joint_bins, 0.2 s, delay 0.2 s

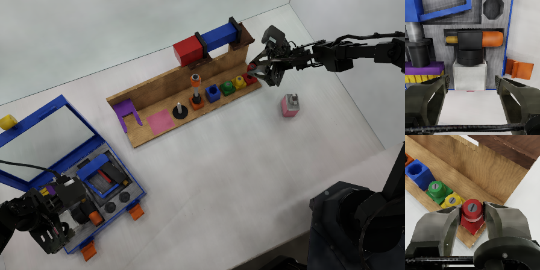R joints -26 34 17 -103 -43 55, 492 -361 74, 58 46 -67, 60 -80 -2, 27. L joints 2 18 29 -2 43 84, 357 305 81, 0 0 -100, -99 -16 0, 67. Camera 153 15 763, 31 -17 -94, -51 -86 -1

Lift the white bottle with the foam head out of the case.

128 128 128 128 128 128 0 128 128 128 128 128 128 255
